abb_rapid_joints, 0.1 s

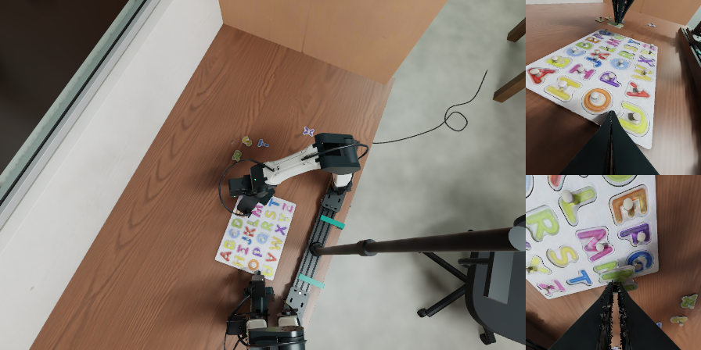R joints 31 102 62 -47 1 -47, 271 -96 56, 6 2 -100, 98 -20 5, 8. L joints 26 94 8 -12 62 89, 155 165 19, 34 -81 -47, -89 -45 13, 0. Camera 166 119 1115, 11 -27 -96, -92 -39 0
T_ROB_R: MoveAbsJ [31.3,102.4,62.1,-46.7,1.0,-47.2], vmax, fine, tool0;
T_ROB_R: g_MoveTo 8.2;
T_ROB_L: MoveAbsJ [25.7,93.9,8.5,-11.6,61.9,88.7], vmax, fine, tool0;
T_ROB_L: g_MoveTo 0.0;

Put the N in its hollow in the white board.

T_ROB_R: MoveAbsJ [32.3,105.6,60.5,-46.6,1.3,-45.7], vmax, fine, tool0;
T_ROB_R: g_MoveTo 0.0;
T_ROB_L: MoveAbsJ [25.6,94.2,8.5,-11.5,54.9,88.2], vmax, fine, tool0;
